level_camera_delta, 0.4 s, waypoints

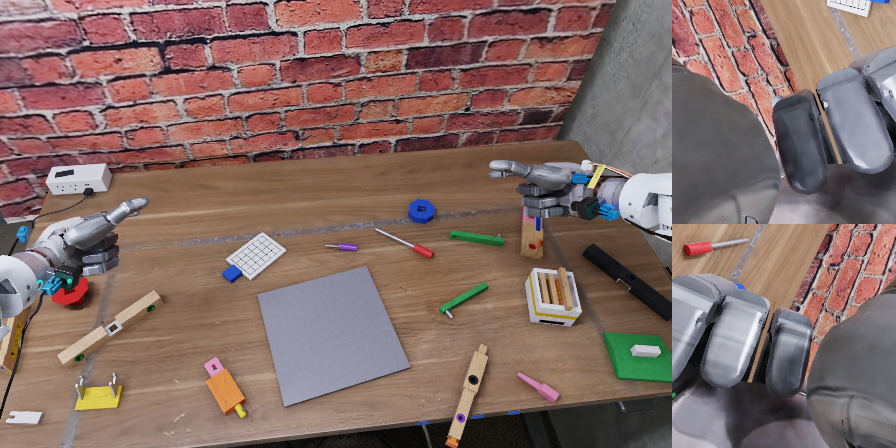R 278 570 587, -95 28 14, -30 -77 -55, 94, tips -72 -114 230, -72 -225 229, -26 -147 132, -5 -150 127, 11 -158 120. L -314 567 497, 86 28 42, -47 77 44, 94, tips -86 117 216, -89 227 214, -34 149 120, -14 153 120, 4 157 115. Camera 873, 0 76 65, 100 0 0

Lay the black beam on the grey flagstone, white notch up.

R572553496502500472500 L501499500500500500500
